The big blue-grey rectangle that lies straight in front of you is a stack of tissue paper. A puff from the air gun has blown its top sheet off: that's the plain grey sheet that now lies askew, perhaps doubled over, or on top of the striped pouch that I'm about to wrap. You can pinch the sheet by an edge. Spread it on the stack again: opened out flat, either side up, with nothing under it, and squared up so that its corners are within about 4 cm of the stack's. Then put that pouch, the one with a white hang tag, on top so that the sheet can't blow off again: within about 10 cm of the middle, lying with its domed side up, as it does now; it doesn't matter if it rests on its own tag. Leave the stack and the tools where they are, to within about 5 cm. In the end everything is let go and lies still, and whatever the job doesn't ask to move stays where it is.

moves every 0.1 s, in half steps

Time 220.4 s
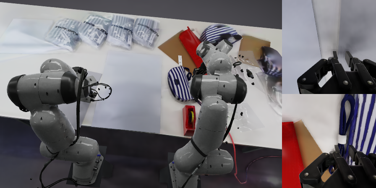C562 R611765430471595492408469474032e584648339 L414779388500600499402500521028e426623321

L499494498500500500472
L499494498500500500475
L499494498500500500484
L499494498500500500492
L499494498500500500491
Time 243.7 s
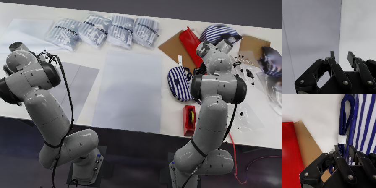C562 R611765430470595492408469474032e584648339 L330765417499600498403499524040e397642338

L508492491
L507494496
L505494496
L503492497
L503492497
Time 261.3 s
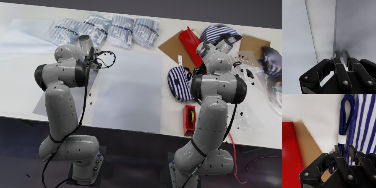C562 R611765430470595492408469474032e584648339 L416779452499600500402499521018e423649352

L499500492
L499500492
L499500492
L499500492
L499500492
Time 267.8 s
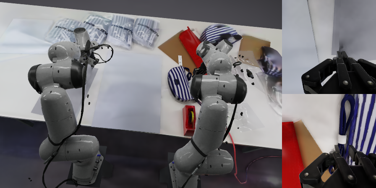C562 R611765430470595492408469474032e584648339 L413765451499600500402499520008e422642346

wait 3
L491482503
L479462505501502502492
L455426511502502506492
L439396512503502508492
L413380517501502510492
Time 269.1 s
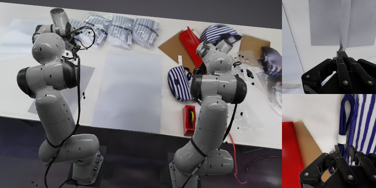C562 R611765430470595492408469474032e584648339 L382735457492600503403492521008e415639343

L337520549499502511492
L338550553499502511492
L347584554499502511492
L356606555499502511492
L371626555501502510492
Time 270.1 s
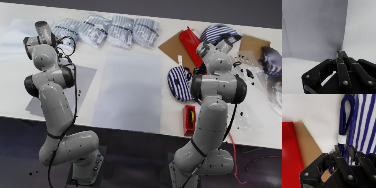C562 R611765430470595492408469474032e584648339 L339766465485599501403485521004e398672358

L479576531506502506492
L484558527506502506500
L485538524506502504500
L484526520506502504500
L500500500500500500500
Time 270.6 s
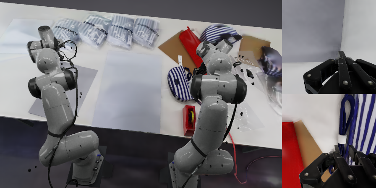C562 R611765430470595492408469474032e584648339 L338774467484599502404484522000e397680360

L500500500
hold
hold
hold
hold
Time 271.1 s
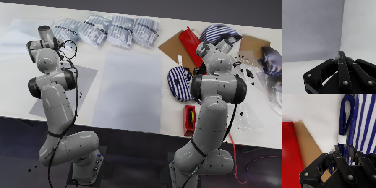C562 R611765430470595492408469474032e584648339 L338774467484599501404484522000e397680360

hold
hold
hold
hold
hold
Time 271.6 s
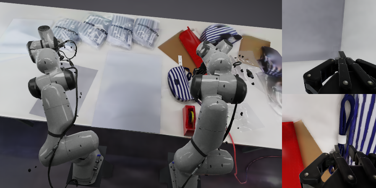C562 R611765430470595492408469474032e584648339 L338774467484599501404484522000e397680360

hold
hold
hold
hold
hold
L501486496500500500540
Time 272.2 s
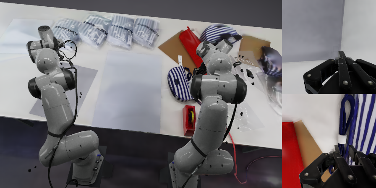C562 R611765430470595492408469474032e584648339 L338774467484599501404484522001e396679359

L499470490500500500540
L493456460499500498537
L487446431501500496529
L479456389499502492520
L475468359500504487511
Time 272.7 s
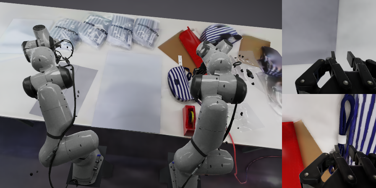C562 R611765430470595492408469474032e584648339 L334769460485599501404485522038e395670356

L479482338499504485500
L484490330501504483500
L491494336501504483500
L496492345502502482500
L500490365505502484500
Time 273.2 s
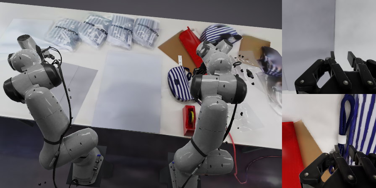C562 R611765430470595492408469474032e584648339 L326768433493600497403494525039e391653345

L502490381506500485500
L506490405507500489500
L506490424508498491500
L508492449508498493500
L509492465507498496500
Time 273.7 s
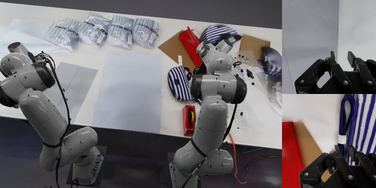C562 R611765430470595492408469474032e584648339 L324768418498600497404499526039e390645338

L510492480508498497500
L509492489508498497500
L506494494508496497500
L504494494508496497500
L502494493508496497500
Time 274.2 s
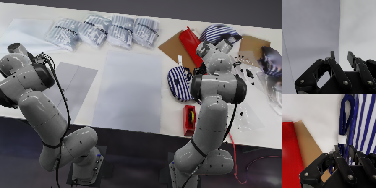C562 R611765430470595492408469474032e584648339 L325768417499600497404500527039e390644337

L502494493508496497500
L502494493506496498500
L502494493
L501496496
hold
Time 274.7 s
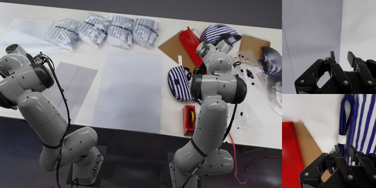C562 R611765430470595492408469474032e584648339 L326767416500600500403500525039e391643335

hold
hold
hold
hold
hold
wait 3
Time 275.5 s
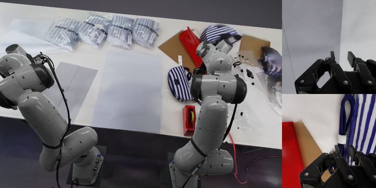C562 R611765430470595492408469474032e584648339 L326767416500600500403500525039e391642335

hold
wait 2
L498518501
L499534498
L499550498
L501556497
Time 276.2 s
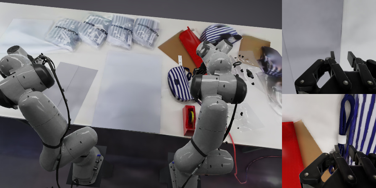C562 R611765430470595492408469474032e584648339 L326769416500600499403500525039e390643336

L501554497
L501540497
L499530498
L500522500
L500520500
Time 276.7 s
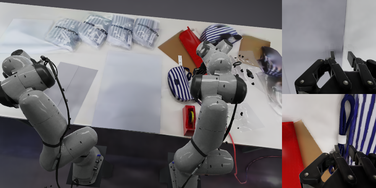C562 R611765430470595492408469474032e584648339 L326777415500600499403500525039e389647339

L500518500
L500520500
L501522502
L501520502
L501514502502502499460
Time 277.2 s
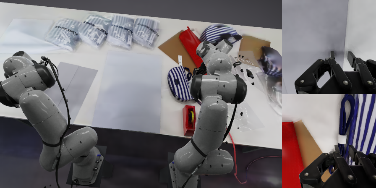C562 R611765430470595492408469474032e584648339 L326780415500600499403500525038e388648339

L499508503502502499460
L499504503502502499463
L499506503502500499472
L502508499500500500481
L504508499500500500490
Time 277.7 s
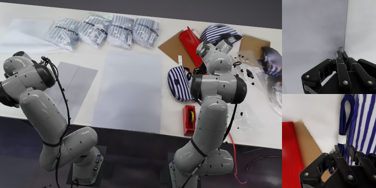C562 R611765430470595492408469474032e584648339 L326780415499600500403499525009e388648339

L504506501500500500491
L504506501500500500491
L504506501
L504506501
L504506499
L502506499
L502506499
L504506499
L502504499
L502504499
L502504499
L502504499
L502504499
L502504499
L502504499
L504504499
L502504499
L502504499
L502504499
L504494499
L504484499
L506462498
L508438497
L515408495501500502491
L521382488499500504491
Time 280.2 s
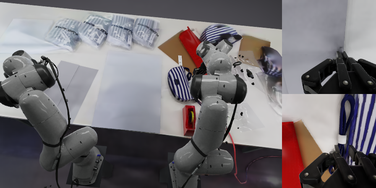C562 R611765430470595492408469474032e584648339 L326777417499600502403498526009e389647338

L525372481500498506491
L528374476498498507491
L526392470496498506491
L521412468494498506491
L512434468493496504491
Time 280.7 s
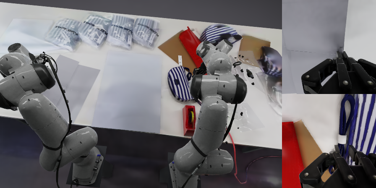C562 R611765430470595492408469474032e584648339 L330761418496600505404495527009e395638333

L507448470493496504491
L503460472492496503491
L500466475492496503491
L498468475492496503491
L499468477493496504491
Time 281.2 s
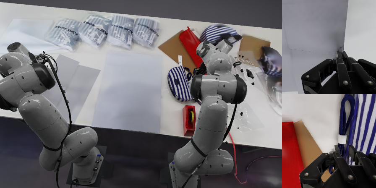C562 R611765430470595492408469474032e584648339 L331760417496600505404495526009e396636331

L497468478493496504491
L497468480493498504491
L499470484494498502491
L500478487
L501490491
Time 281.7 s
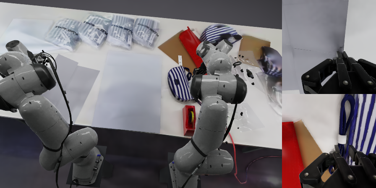C562 R611765430470595492408469474032e584648339 L331755414495600502403495525009e397634330

hold
L500506500
L499506503
L498504505
L498504505
L498504505
L498504505
L498504505
L498504505
L498504505
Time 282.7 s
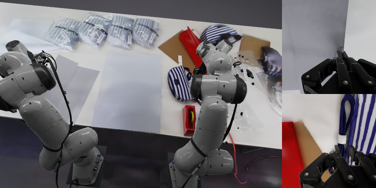C562 R611765430471595492408469474032e584648339 L331755413495600501403495525009e398634329

L496502506
L496502506
L496500508
L496500508
L496500506
L498500505
